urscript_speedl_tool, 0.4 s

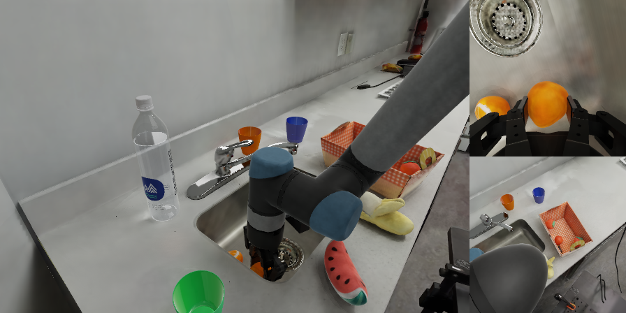R 53 536 396, -3 100 -3, 47 -1 -88, 44. Camera 457, -1 51 86, 100 1 0

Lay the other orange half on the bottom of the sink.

speedl(in_tool([0.001, -0.001, 0.051, 0.00, 0.00, 0.00]), a=5)
rq_move(244)
